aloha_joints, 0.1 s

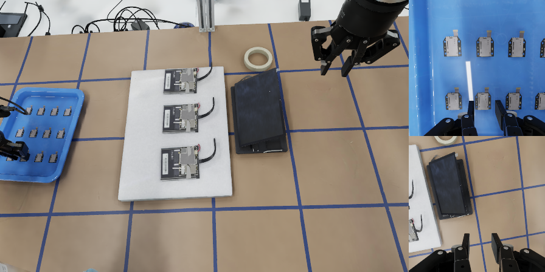R joints 90 -89 85 -88 -91 10, 512 -250 358, 0 -2 -100, -17 -99 2, 34. L joints -51 -111 -115 -44 90 41, 490 602 24, -1 -1 -100, -5 -100 1, 34. Camera 188 -11 778, 42 4 -91, -2 -100 -5
[-0.885, -1.939, -2.002, -0.775, 1.569, 0.720, 0.39, 1.569, -1.548, 1.482, -1.534, -1.593, 0.171, 0.39]

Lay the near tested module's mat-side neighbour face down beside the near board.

[-0.885, -1.925, -1.996, -0.791, 1.568, 0.719, 0.39, 1.569, -1.548, 1.482, -1.534, -1.593, 0.171, 0.39]
